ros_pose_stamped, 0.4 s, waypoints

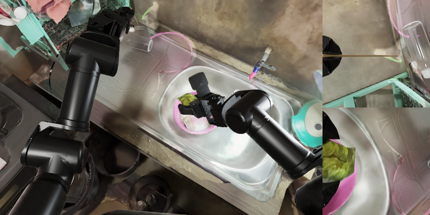R 558 -112 160, 52 33 -79, 54 -84 0, 70. L 801 114 387, 86 -33 -39, 46 84 28, 3. Camera 136 -13 986, 43 1 -90, 2 -100 0
right_pose: {position: {x: 0.5582, y: -0.1124, z: 0.1601}, orientation: {x: -0.908, y: -0.264, z: -0.311, w: 0.091}}
right_gripper: {position: 0.0696}
left_pose: {position: {x: 0.8005, y: 0.1141, z: 0.3869}, orientation: {x: 0.279, y: 0.785, z: -0.015, w: 0.552}}
left_gripper: {position: 0.0033}

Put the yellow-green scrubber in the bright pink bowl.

right_pose: {position: {x: 0.5562, y: -0.1597, z: 0.1332}, orientation: {x: -0.914, y: -0.247, z: -0.310, w: 0.084}}
right_gripper: {position: 0.0297}
left_gripper: {position: 0.0000}
